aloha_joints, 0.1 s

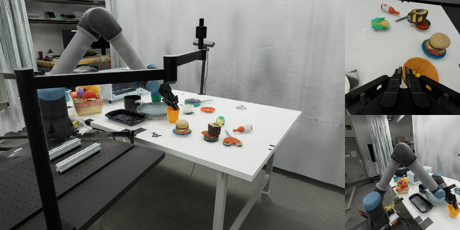R joints -203 -51 106 -160 -133 60, 568 -280 76, -10 -71 -70, -99 3 11, 8. Camera -576 -1071 524, 77 55 -33, 58 -81 0
[-3.544, -0.888, 1.855, -2.794, -2.326, 1.055, 0.10]

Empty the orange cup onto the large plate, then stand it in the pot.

[-3.544, -0.921, 1.852, -2.751, -2.317, 1.059, 0.00]
